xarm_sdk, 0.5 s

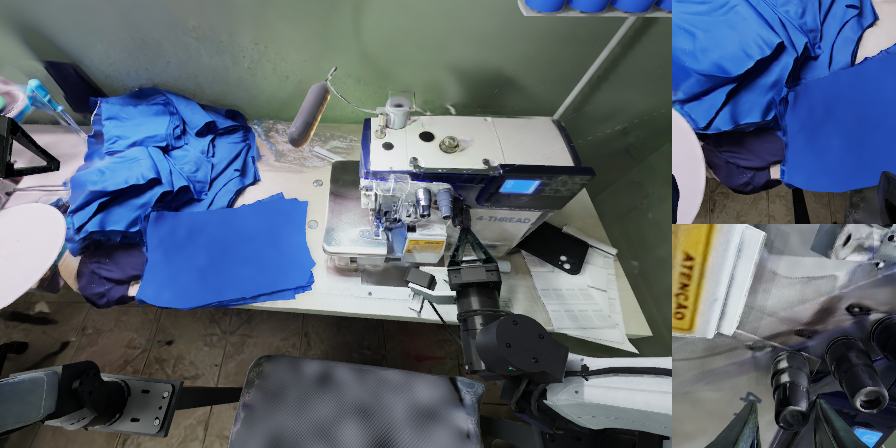R 281 -176 154, 100 1 -1, 1 37 93, 29. L 268 451 318, 45 2 -89, 2 -100 -2, 98. Camera 56 6 575, 50 7 -86, 9 -100 -3
right.set_servo_cartesian([281.0, -175.6, 153.5, 90.7, 22.0, 90.8])
right.set_gripper_position(250)
left.set_servo_cartesian([267.9, 451.3, 317.9, -179.0, -26.7, 0.7])
left.set_gripper_position(850)

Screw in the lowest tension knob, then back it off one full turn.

right.set_servo_cartesian([266.9, -177.0, 155.9, 90.7, -18.1, 92.7])
right.set_gripper_position(242)
left.set_servo_cartesian([268.1, 451.4, 318.1, -179.0, -26.7, 0.7])
